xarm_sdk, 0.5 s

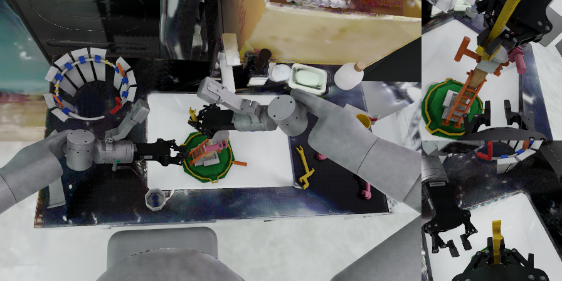R 432 -74 123, 22 70 -68, 96 -29 1, 8. L 370 -45 53, 7 -96 -28, -80 -22 56, 21. Camera 138 10 881, 30 -15 -94, -5 -99 15
right.set_servo_cartesian([432.3, -73.9, 122.9, 179.3, -47.2, 73.8])
right.set_gripper_position(93)
left.set_servo_cartesian([369.8, -45.0, 53.0, 116.5, -51.2, -17.4])
left.set_gripper_position(253)

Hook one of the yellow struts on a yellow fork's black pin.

right.set_servo_cartesian([431.4, -72.8, 121.4, 179.8, -46.9, 73.2])
right.set_gripper_position(237)
left.set_servo_cartesian([369.7, -45.0, 53.0, 116.5, -51.2, -17.4])
left.set_gripper_position(257)
